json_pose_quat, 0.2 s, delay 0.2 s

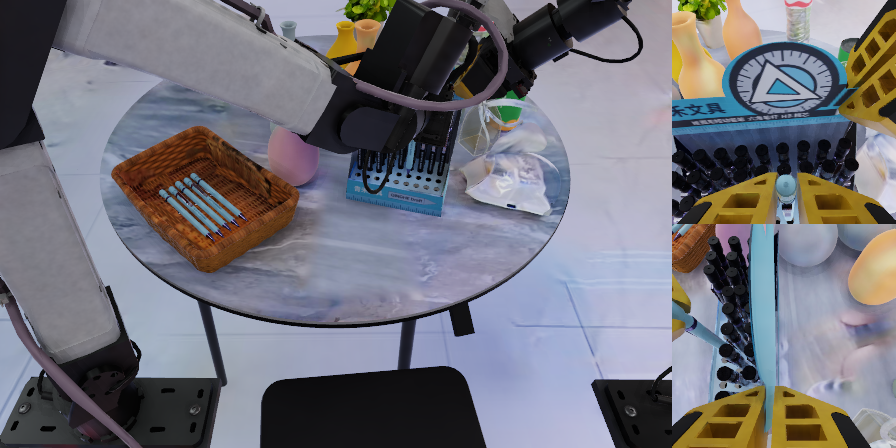R 365 -87 174, 25 66 -70, 95 -29 7, 1. L 326 -24 175, 87 -29 -41, -33 -94 -3, 8. Camera -202 71 493, 70 1 -71, 1 -100 -1
{"right": {"position": [0.365, -0.087, 0.174], "rotation": [0.203, -0.734, -0.559, -0.328], "gripper": 0.001}, "left": {"position": [0.326, -0.024, 0.175], "rotation": [0.081, 0.825, -0.149, 0.539], "gripper": 0.008}}

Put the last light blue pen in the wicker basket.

{"right": {"position": [0.367, -0.090, 0.171], "rotation": [0.194, -0.742, -0.555, -0.322], "gripper": 0.000}, "left": {"position": [0.298, 0.002, 0.211], "rotation": [0.077, 0.835, -0.106, 0.534], "gripper": 0.003}}
